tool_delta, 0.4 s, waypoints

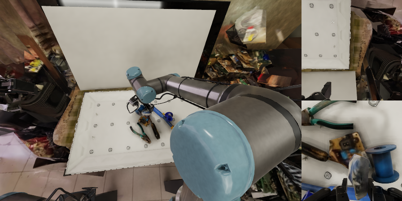R 36 695 409, 30 95 -8, -61 26 75, 38. L -407 341 247, -8 88 47, -99 -2 -14, 88. Camera 751, 6 82 57, 100 -7 0

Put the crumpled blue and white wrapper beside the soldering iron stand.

R499500503500500500462
